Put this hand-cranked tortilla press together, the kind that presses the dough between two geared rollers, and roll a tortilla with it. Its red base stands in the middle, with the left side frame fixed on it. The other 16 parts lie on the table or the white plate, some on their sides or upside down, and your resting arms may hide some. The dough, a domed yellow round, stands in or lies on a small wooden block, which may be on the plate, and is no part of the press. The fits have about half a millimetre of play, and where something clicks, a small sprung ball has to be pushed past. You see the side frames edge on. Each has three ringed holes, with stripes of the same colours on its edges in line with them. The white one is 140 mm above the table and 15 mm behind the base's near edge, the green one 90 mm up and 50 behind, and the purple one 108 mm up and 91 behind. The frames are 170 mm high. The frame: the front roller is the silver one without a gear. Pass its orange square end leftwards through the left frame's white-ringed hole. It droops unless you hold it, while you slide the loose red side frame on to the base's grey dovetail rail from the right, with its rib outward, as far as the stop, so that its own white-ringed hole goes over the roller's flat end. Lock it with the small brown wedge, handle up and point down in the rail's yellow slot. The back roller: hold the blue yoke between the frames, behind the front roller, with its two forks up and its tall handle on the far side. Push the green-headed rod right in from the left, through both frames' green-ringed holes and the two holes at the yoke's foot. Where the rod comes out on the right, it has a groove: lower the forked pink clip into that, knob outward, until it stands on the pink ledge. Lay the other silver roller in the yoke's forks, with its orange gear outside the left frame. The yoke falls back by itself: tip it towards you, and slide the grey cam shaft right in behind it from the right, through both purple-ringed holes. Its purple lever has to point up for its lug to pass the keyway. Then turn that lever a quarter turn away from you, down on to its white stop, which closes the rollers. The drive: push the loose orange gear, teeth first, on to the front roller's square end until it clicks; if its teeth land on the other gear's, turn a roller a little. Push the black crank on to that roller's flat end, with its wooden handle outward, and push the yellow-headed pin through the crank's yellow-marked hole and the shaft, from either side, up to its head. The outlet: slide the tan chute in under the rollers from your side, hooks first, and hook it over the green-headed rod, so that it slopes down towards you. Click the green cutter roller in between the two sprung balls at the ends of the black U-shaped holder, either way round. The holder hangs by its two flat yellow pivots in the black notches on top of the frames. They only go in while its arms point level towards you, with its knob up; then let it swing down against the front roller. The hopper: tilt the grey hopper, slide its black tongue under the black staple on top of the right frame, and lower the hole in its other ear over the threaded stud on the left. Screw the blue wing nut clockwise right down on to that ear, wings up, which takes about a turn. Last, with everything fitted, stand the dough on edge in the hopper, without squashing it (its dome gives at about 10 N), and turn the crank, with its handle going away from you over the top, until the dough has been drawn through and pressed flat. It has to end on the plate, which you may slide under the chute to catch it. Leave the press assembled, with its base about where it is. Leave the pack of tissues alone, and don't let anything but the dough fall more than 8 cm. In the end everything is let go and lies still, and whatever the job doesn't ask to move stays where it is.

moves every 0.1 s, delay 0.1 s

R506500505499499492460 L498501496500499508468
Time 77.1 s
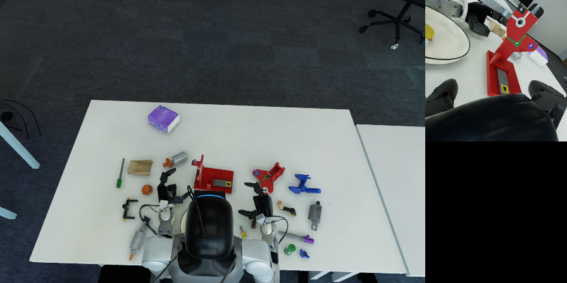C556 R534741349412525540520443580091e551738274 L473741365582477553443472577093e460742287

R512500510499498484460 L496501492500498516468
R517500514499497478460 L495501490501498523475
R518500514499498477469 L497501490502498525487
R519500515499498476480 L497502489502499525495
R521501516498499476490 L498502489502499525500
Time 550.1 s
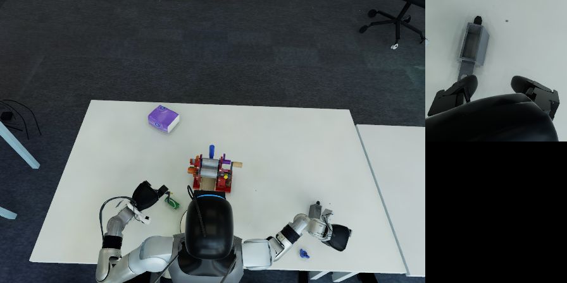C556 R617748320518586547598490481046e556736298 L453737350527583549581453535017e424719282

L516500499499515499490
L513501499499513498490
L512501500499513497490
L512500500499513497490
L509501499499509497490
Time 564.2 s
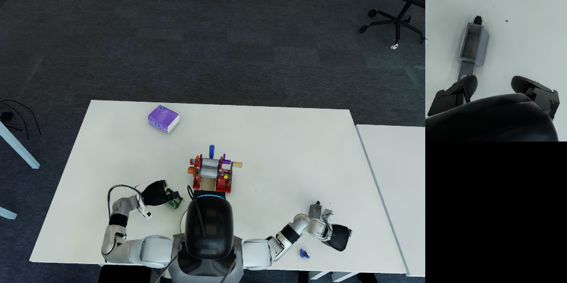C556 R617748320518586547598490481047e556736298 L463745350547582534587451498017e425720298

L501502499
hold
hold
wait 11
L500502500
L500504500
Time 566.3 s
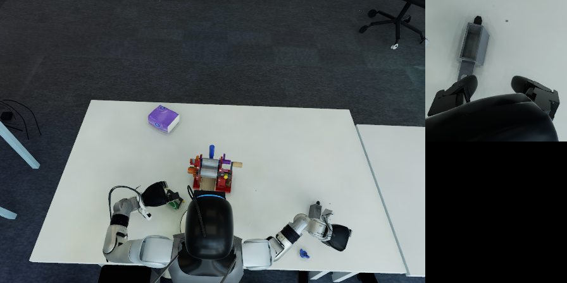C556 R617748320518586547598490481047e556736298 L463748350548581534586450498016e425721298

L500506501500500501490
L500504501
L500502501
hold
hold
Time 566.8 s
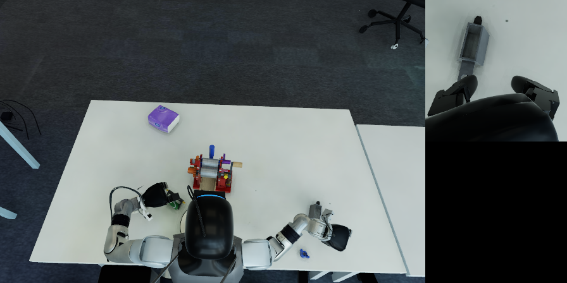C556 R617748320518586547598490481047e556736298 L463749350548581534587450497016e426721298

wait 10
L499497500
L499494499500500501490
L500487500
L502479500
L502468501502500498490
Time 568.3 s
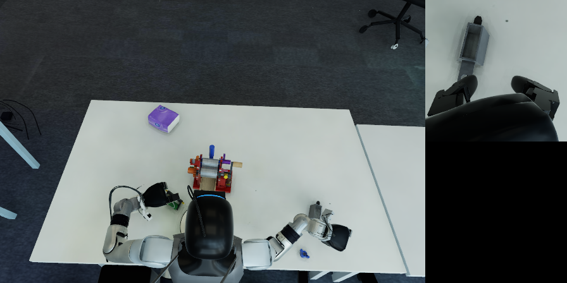C556 R617748320518586547598490481047e556736298 L462748350544584532589454499016e425720298

L502460500502500497490
L503467501502501497490
L503479501502501496490
L502490501502501497490
L502492501502500497490
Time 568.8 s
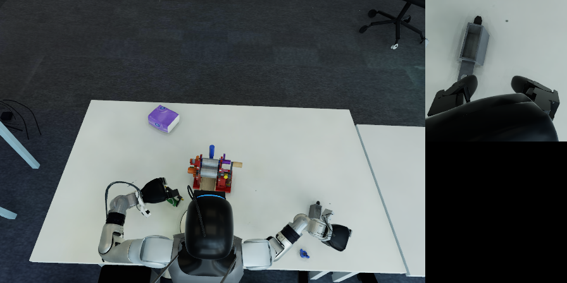C556 R617748320518586547598490481047e556736298 L462740350544584532589454499016e423717298

L502492501502500497490
L502492501502500497490
L501492501502500497490
L501493501502500497490
L501493501502500497490
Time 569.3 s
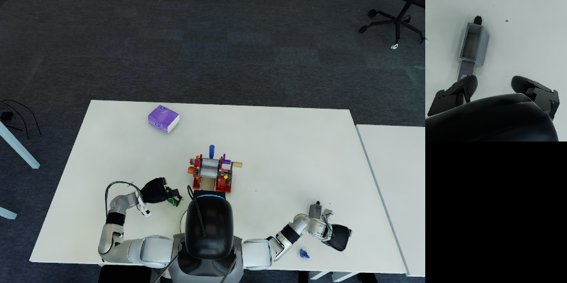C556 R617748320518586547598490481047e556736298 L463740350544584532589454499016e423717298

L501493501502500497490
L501493501502500497490
L501493501502500497490
L501494501502501498490
L501496500
L500498500
hold
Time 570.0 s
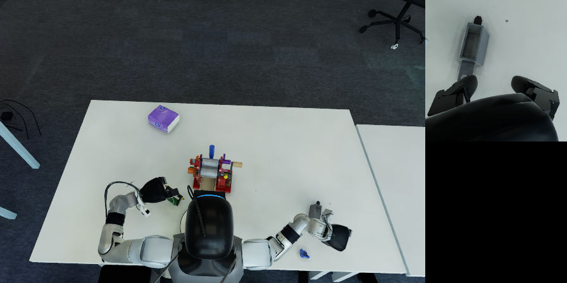C556 R617748320518586547598490481047e556736298 L463738350546582533588452498016e423717298

hold
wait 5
L513493500499497497490
L527487499498494494490
L537481497497493491490
L527484498498495493490
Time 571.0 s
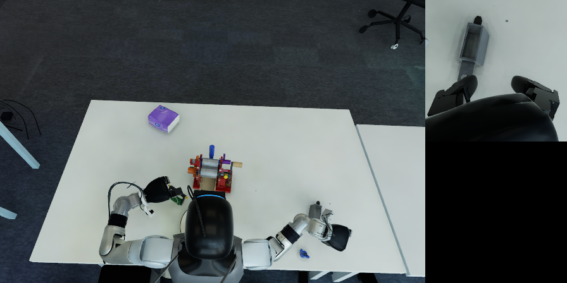C556 R617748320518586547598490481047e556736298 L470735350548581534585448503016e424719297

L531477495493494494490
L540471491488491494490
L539460494484490495490
L527457500480490498490
L514462509478491503490
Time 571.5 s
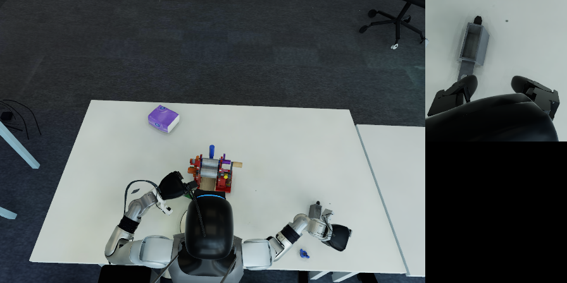C556 R617748320518586547598490481047e556736298 L483720350548583530581446521016e427721301

L511469513476492505490
L512479518476492508490
L514485520475492509490
L517493520476491510490
L517499518478492510490
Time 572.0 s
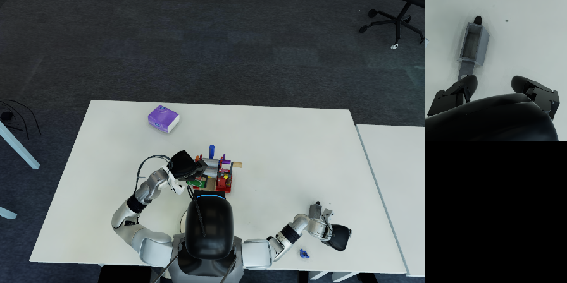C556 R617748320518586547598490481047e556736298 L491706358535594506583466544016e433711321

L514503514484494509490
L512506511486494509490
L511506510488495508490
L511504509490495508490
L508504509493495507490
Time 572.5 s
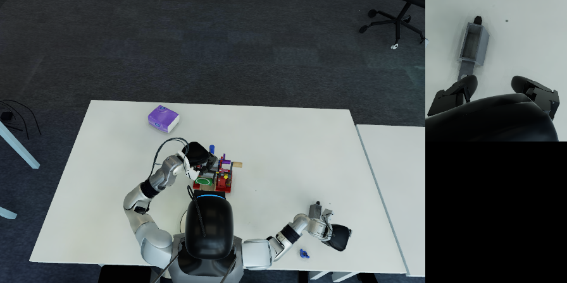C556 R617748320518586547598490481047e556736298 L496706361525596490583484553016e440706330

L505503507496496505490
L504504505495496505490
L504505505494496507490
L505506505493496508490
L504506505493496508490
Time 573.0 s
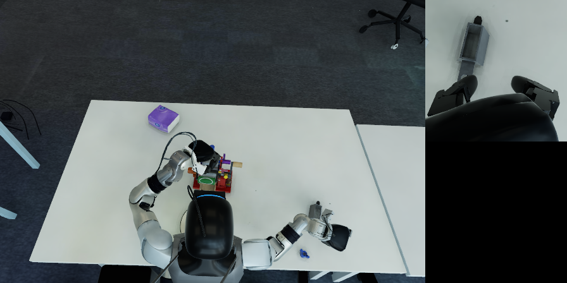C556 R617748320518586547598490481047e556736298 L499708362518596481582496558016e444703333

L502504504496497506490
L501501504500498503490
L500500503
L501499502
L501499502
